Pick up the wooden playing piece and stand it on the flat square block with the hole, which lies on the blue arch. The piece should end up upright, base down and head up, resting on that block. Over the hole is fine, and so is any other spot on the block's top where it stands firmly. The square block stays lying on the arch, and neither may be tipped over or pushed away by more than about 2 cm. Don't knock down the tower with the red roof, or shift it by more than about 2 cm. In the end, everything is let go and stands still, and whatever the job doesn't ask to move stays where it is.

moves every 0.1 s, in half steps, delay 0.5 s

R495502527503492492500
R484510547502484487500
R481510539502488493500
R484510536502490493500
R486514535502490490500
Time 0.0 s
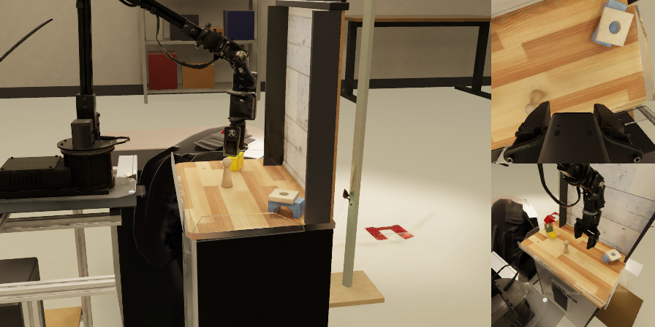C517 R495565491491599495512506599056

R483514535500488492500
R485512528500490494500
R486512524500492497500
R488510517499494499500
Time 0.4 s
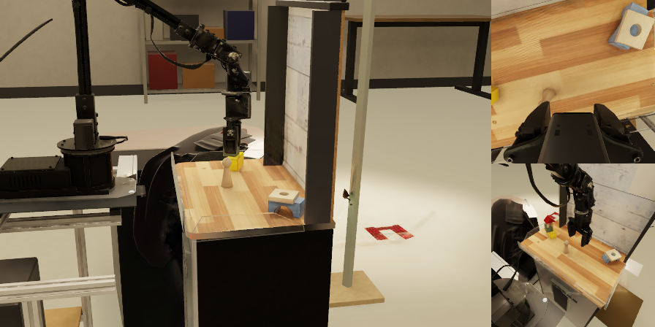C517 R494567497499600497505503600056

R490510512499494499500
R491512511499494499500
R488514511499496499500
R490514512500496497500
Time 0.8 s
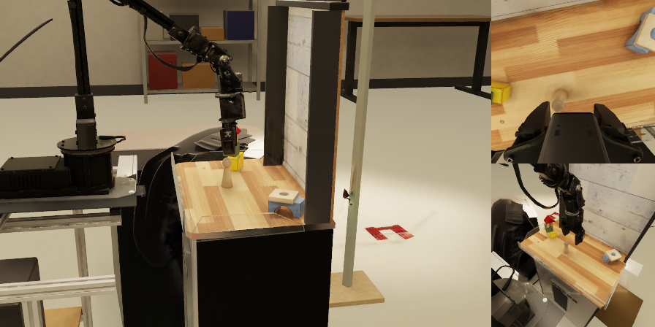C517 R493568503506600499499501600056

R488514511499494499500
R490512507
R491508502
R492506500
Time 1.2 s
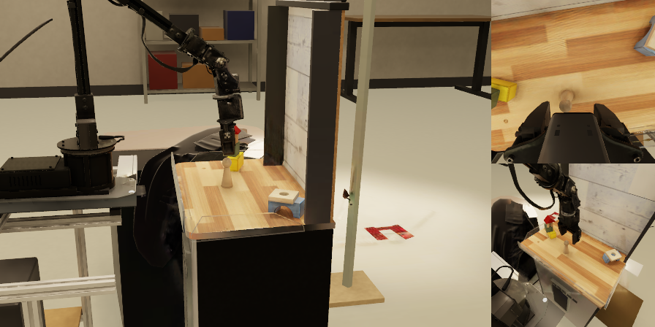C517 R492570506509600500496500600056

R493506498
R493506498
R494504500
R497502500
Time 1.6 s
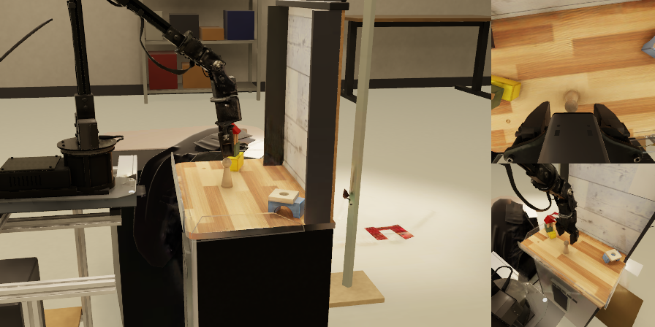C517 R492571508511599501494499600056

hold
hold
hold
R499516499
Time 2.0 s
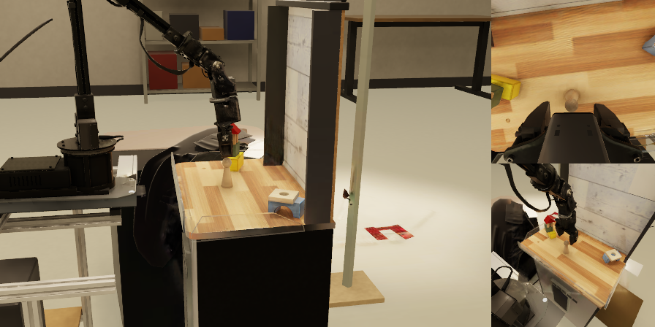C517 R491571508511599501494500600056

R499528499
R500528500
R499526499
R500522500
R500518500
R500516500
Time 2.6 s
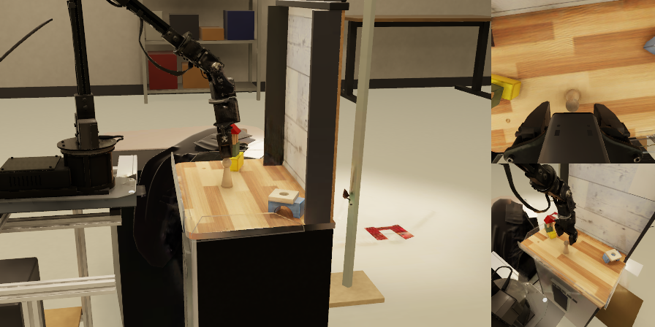C517 R491572508512599502494499600056

R500516500
R500518500
R500512500
R500506500
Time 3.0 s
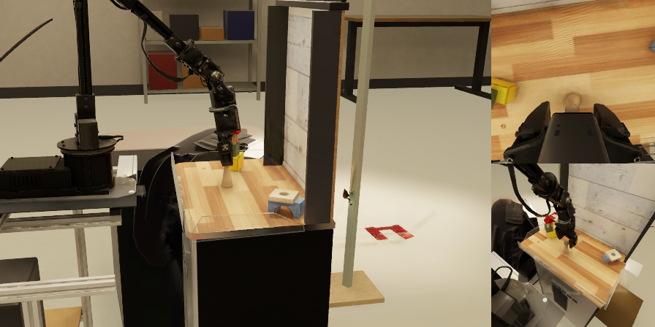C517 R491576508512599502494499600056

hold
hold
hold
hold
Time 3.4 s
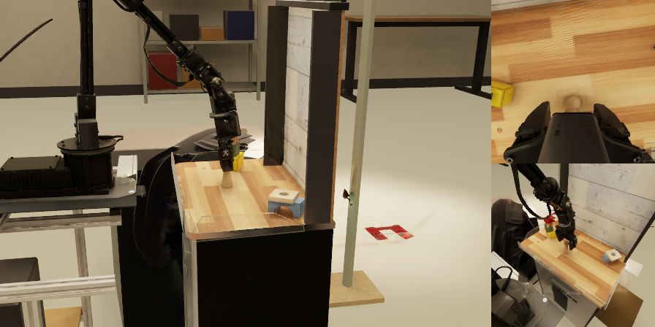C517 R491579508512599502494499600056

hold
hold
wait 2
R500500500500500500460
R500500500500502500460
